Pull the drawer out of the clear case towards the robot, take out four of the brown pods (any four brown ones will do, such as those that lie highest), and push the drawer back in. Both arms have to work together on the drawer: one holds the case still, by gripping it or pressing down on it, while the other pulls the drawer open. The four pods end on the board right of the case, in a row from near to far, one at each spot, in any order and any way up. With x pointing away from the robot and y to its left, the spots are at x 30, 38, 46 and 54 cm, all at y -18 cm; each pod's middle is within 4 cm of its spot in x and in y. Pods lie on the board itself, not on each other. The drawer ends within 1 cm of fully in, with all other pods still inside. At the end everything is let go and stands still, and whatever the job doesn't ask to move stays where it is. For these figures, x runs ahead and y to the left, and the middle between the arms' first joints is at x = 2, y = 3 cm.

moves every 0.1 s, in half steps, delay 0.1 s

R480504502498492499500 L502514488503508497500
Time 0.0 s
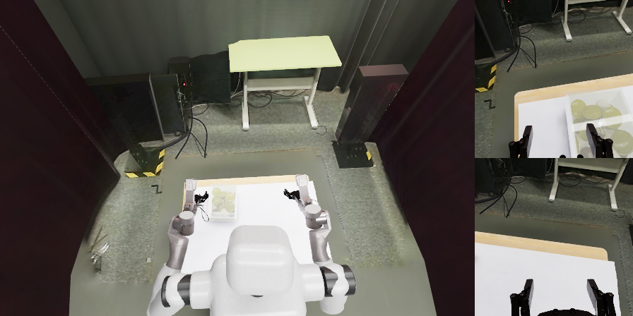C556 R563792399486560579598498520070e584783274 L445790394506557582600501491070e420778266

R463510504497486497500 L502528477508516496500
R434518506496476494500 L496554456510524495490
R412522509494466494500 L498568444513530494490
R390528512493458491500 L494590426515538495484
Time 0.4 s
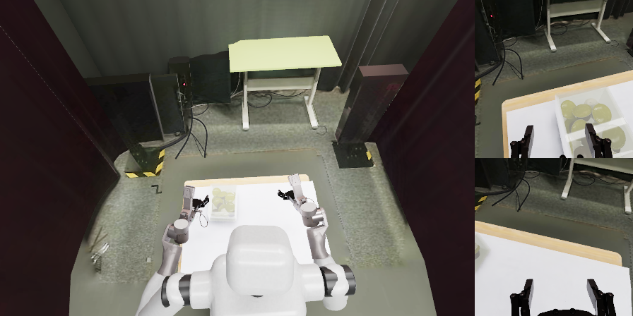C556 R553795399476562575594496533070e587782279 L447795389522548585597497477065e412771256

R376530514491452488500 L497600418518544491489
R369530515491450488500 L490612414516544491485
R373528519491450488500 L491608416516542491489
R371530518491450488500 L504608429516542491485
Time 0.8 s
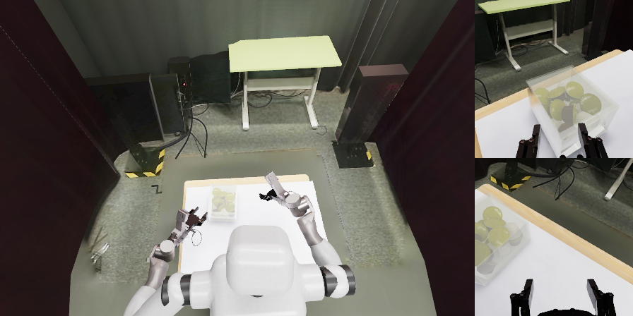C556 R526802401457569558577495564070e592778296 L448811374553531579584497446046e404762247

R372528521493450489500 L516606444516542491490
R370528520493450489500 L531586485513528494491
R372528521493450489500 L543568517508516494495
R380536515491450488500 L550538533506508496500
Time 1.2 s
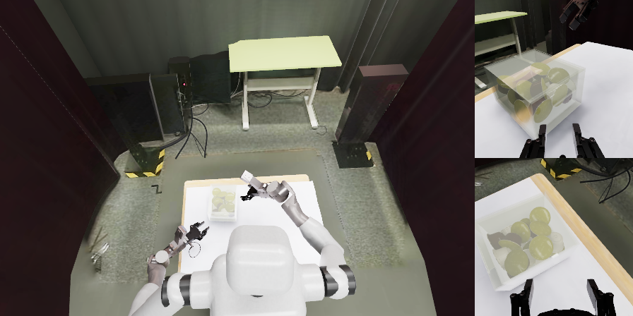C556 R499810403444576534548496588070e586770319 L453830365573519566567500426033e408769255

R390544512491450488500 L544528537
R423550507495460490500 L526510524
R451552500497470490500 L507504509
R479546499496484494500
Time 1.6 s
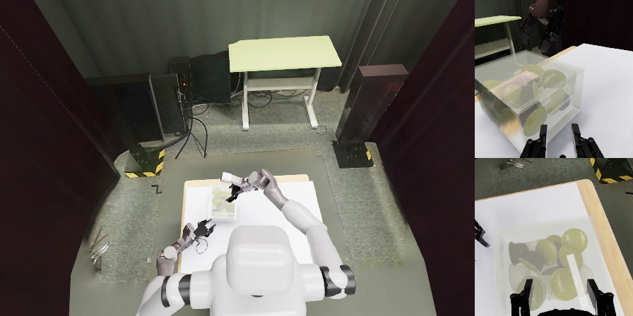C556 R479819403442581510516499599070e571760335 L460835370575517564565501424031e414774263

R491534501
R501518503
R500506500
hold
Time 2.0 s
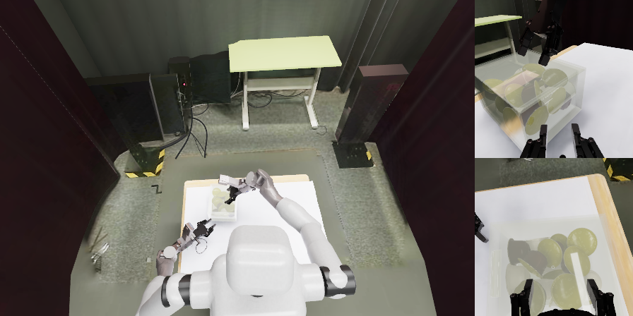C556 R477825403443582506512501599070e565758337 L460835371574518565565501424031e414774263

hold
R498504499 L509502510
R498508499 L517504519
R501510498 L519504526
R501512498 L518504528
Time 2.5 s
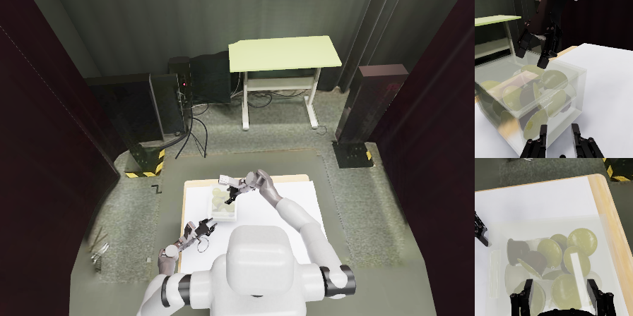C556 R477826403443582507512500599070e565758337 L462836373575517564565500424031e415775265

R501510498 L517504523
R501508498 L519504517
R501508498 L516504508497502501494
R501510498 L513504498496504505494
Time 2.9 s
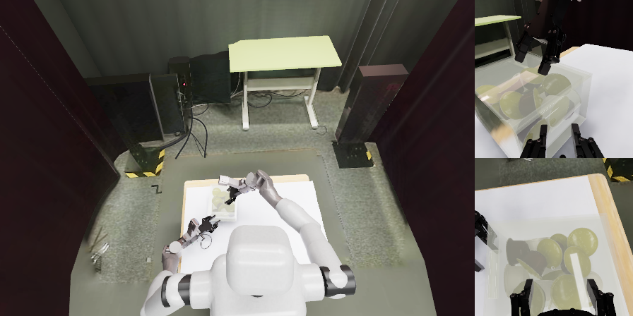C556 R477826403442581507512500599070e564758336 L466837377575518564565500424030e417777268

R503510497 L507502486492510512500
R503508497 L503500473488516517500
R503508497e506494506 L501500466491526514500
R503508497e506492506 L503502467492534510500
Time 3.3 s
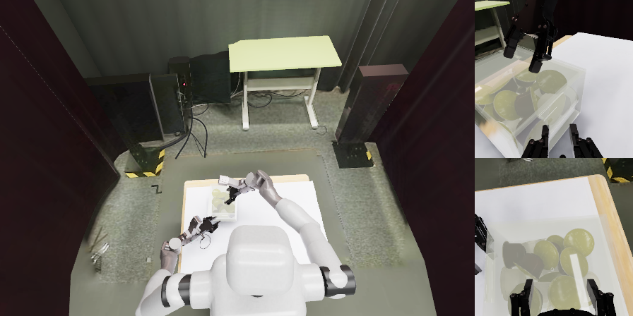C556 R476826403442581507512500599070e564758336 L467837374578528556559500419026e413775268

R509510499 L501504473495534509500
R507508498 L500502477497534508500
R507508498 L497504490498524506493
R507508498 L493502508499514502493
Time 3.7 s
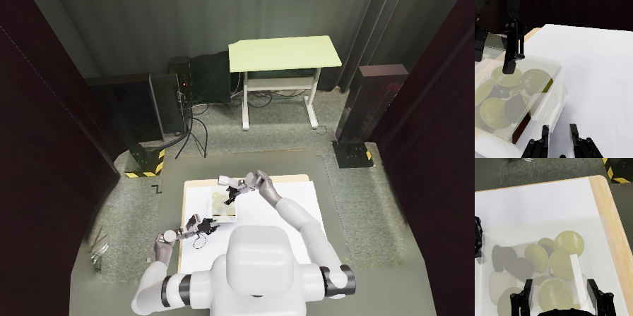C556 R476826403442581507511500599070e565757337 L467837370587533536539501408025e410772275

R507508498 L498504512500506500490
R507508498 L504504514500502500493
R507508498 L506502508500502500487
R507508498 L504502506500500500489
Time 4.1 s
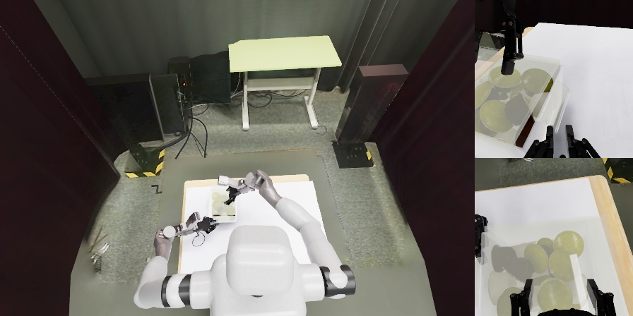C556 R476826403442581507511500599070e565757337 L467838371588534532534500406013e410772280

R507508498 L501500503500500500492
R507508498 L504500499500500500494e492494504
R507508498 L503500480500500500495e485490488
R507508498 L501500460499502502495
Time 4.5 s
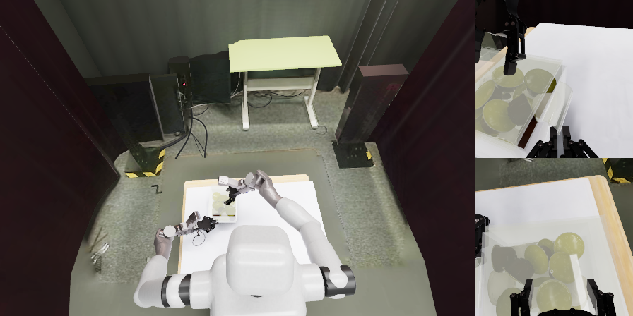C556 R476826403442581507511500599070e565757337 L467837372588534533534501406007e410772280

R507508498 L500500447
R507508498 L500500445
R507508498e508492507 L499500442
R507508498e508490507 L499500442
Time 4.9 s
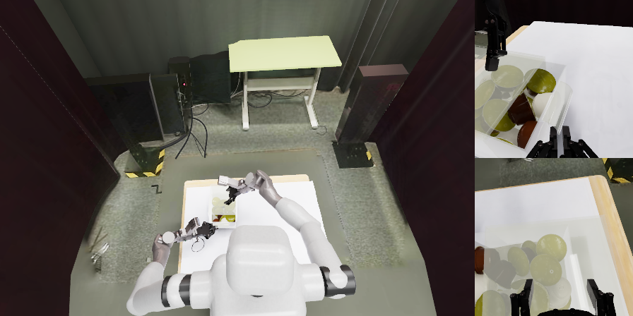C556 R476826403442581507511500599070e565757337 L467838362588535532534501406007e406770273

R507508498 L498500444
R507508498 L498498444499502497494
R507508498 L498498444
R507508498 L500498445
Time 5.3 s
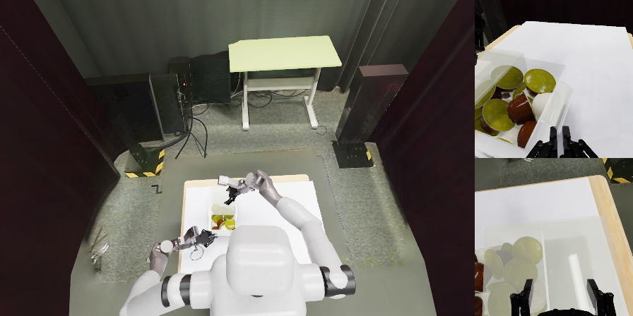C556 R476826403442581507511500599070e565756338 L466838352589534531533500406007e403766265

R507508498 L500498445
R507508498 L498498444
R507508498 L498498446500502500494
R507508498 L499498449
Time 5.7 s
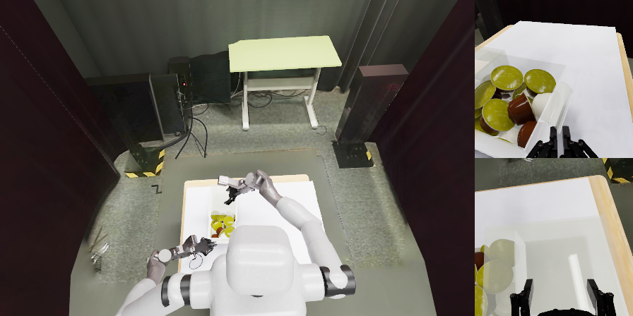C556 R476826403442581507511500599070e565756338 L466838343589534531533500406007e401763259

R507508498 L500498470
R507508498 L500498487
R507508498
R507508498
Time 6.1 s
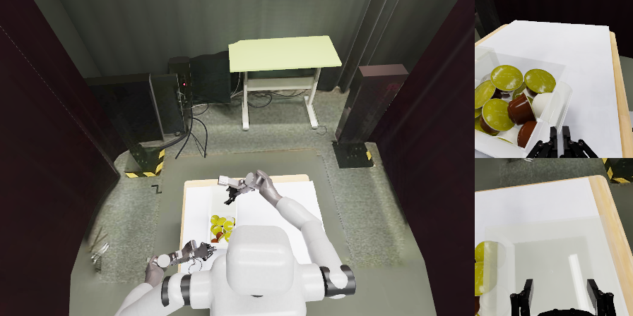C556 R476826403442581507511500599070e565756338 L466838336589534531532500405007e399761256

R507508498
R507508498
R507508498
R507508498
R507508498
R507508498
R507508498
R507508498
R507508498
R500502500 L500500500500500500504
R496498501 L501498498
R496490501
R498484499
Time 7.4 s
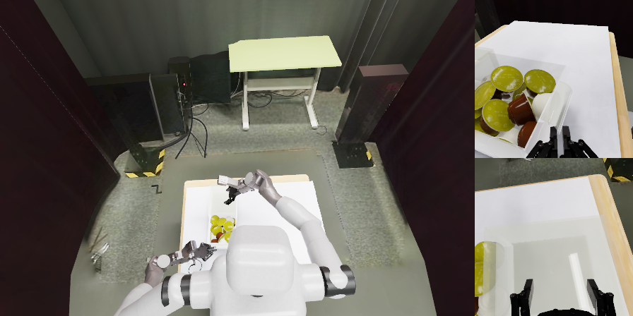C556 R476826403443582507512500599070e565755338 L466837336589534531532500405007e399760256

R497466490501504498500
R497450484502510494500
R495464454503522486500
R498488427501534479500
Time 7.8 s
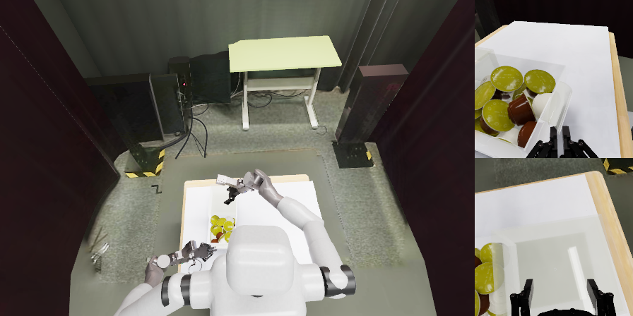C556 R478821401449585511520499598070e568757337 L466837336589534531532500405007e399760256

R492502402500538477500
R493502404501540479500
R483498428497522490500
R516506429499534472500e501440551
